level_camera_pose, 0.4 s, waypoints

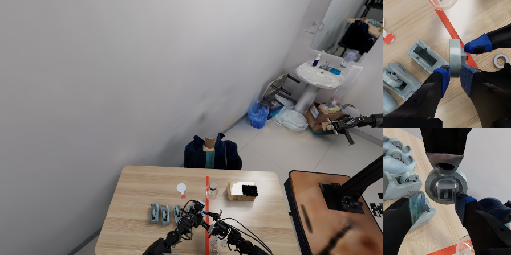R 55 1116 355, -82 3 57, 44 -61 66, 32. L 33 1089 356, 34 79 51, 82 1 -57, 11. Camera 1278, 0 73 69, 100 1 0
R514779339418503557544439566032 L508772339534579551582501443011

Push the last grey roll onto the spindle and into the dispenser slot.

R515779338418502557544440566033 L508773339534580550582500443000
